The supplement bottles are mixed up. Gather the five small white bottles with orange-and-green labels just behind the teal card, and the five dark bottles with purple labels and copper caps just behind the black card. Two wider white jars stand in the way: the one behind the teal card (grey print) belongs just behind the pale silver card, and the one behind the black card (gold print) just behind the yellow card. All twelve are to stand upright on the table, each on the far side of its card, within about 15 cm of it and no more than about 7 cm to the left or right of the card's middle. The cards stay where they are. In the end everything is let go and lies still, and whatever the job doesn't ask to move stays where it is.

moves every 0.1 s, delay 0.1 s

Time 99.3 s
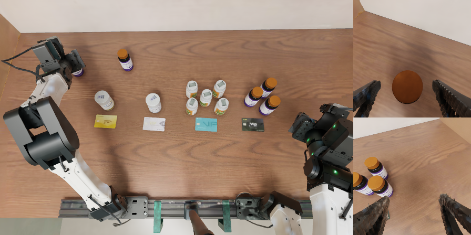C571 R602653304536559572590498457069 L386673378471563572593499538070

L499495506503500501500
L499493505503500501500
L499494504503500501500
L500494504503500501500
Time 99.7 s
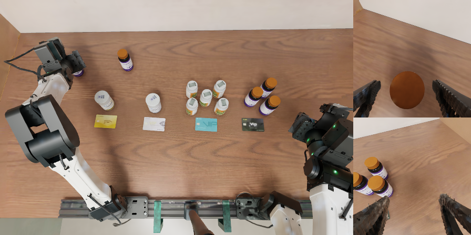C571 R602653304536559572590498457069 L386673379471563572593499538070

L500495503
L500497502
L500498501
L501498501
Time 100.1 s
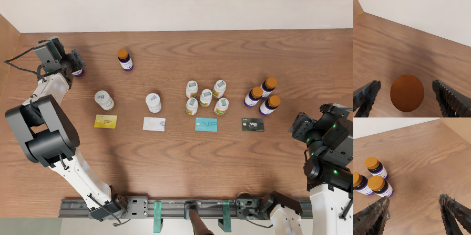C571 R602653304536559572590498457069 L386672379470561573593499538070

hold
hold
L501499500500500500460
L501499500500500500460
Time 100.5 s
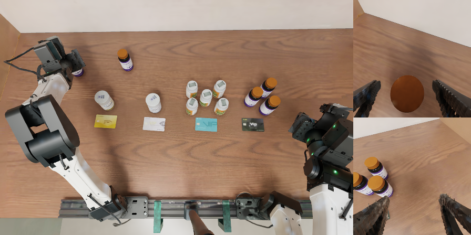C571 R602653304536559572590498457069 L386672379470561573593499538051

L501499500500500500460
L501499500500500500461
L501499500500500500461
L501499500500500500461
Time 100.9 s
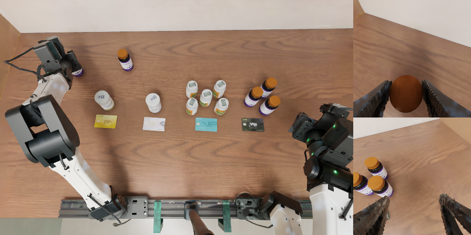C571 R602653304536559572590498457069 L386672379470561573592499538040

L500493503
L499486505
L503469504501501500490
L507456502502503500490
